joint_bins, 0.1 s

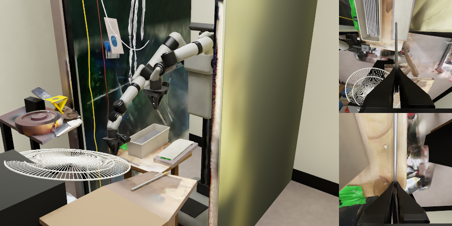R joints -47 3 -40 -32 -33 5 -60, 580 -122 16, 7 15 -99, 100 5 8, 7. L joints -96 17 -93 -38 5 -61 -66, 515 120 314, 0 0 -100, -28 96 0, 7. Camera 1645 1198 853, -71 -62 -34, -66 75 0

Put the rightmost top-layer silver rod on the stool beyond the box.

129 128 130 128 125 128 128 61 128 128 128 128 128 128 128 0
